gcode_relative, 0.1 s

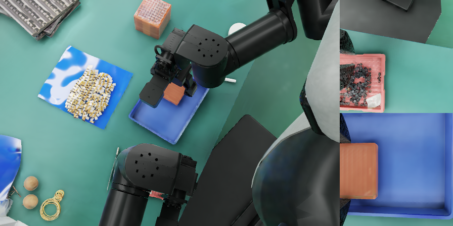R 383 -34 14, 1 0 -100, 98 21 1, 80. L 180 170 34, 1 1 -100, 89 46 1, 14. Camera 165 212 956, 17 -18 -97, -73 -69 0

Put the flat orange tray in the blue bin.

T1 G91 G1 X1.2 Y-1.5 Z-0.7 A0.0 B0.0 C0.0 S44.1
T2 G91 G1 X0.8 Y1.1 Z-5.4 A0.1 B-0.2 C0.0 S13.4
